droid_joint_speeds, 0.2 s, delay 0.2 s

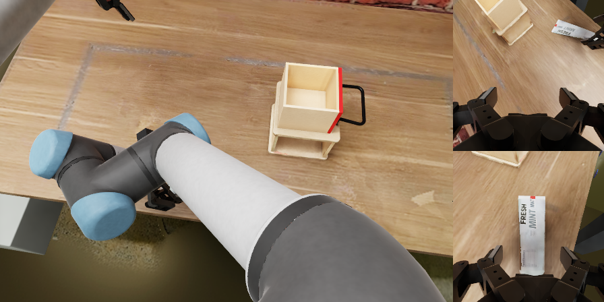R joints -133 -60 103 -116 -122 119, 368 145 55, 22 -53 -82, -92 -38 0, 80. L joints -185 -71 78 -96 -116 125, 623 220 307, -5 -44 -90, -77 59 -24, 85. Camera 143 -2 745, 41 7 -91, 15 -99 -1

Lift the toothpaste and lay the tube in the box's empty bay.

[-0.01, 0.03, 0.05, -0.12, 0.03, -0.02, 0.19, 0.00, 0.00, 0.00, 0.00, 0.00, 0.00, 0.00]
